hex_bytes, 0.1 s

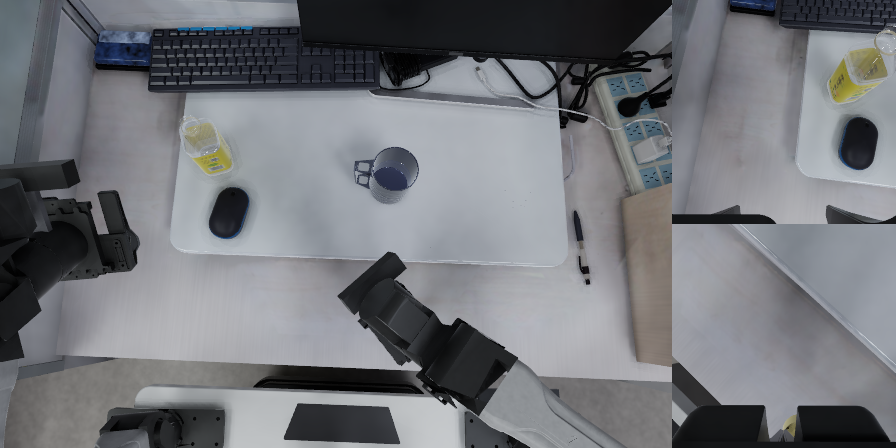R 95 703 -29, -27 93 24, 76 5 65, 0. L -315 590 90, -5 84 55, 100 0 9, 74. Camera 807, 0 98 20, 100 0 0

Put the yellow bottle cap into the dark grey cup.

87F8687DA7F7819867FFF800800800800800800013
